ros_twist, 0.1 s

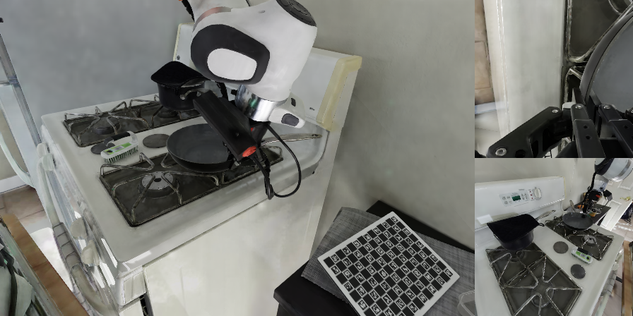R 478 -121 67, 6 37 -93, 15 92 38, 9. Camera 72 -467 409, 66 54 -53, 65 -76 4

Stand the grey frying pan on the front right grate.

twist: {linear: {x: -0.018, y: 0.002, z: 0.081}, angular: {x: 0.00, y: 0.00, z: 0.00}}
gripper: {position: 0.000}
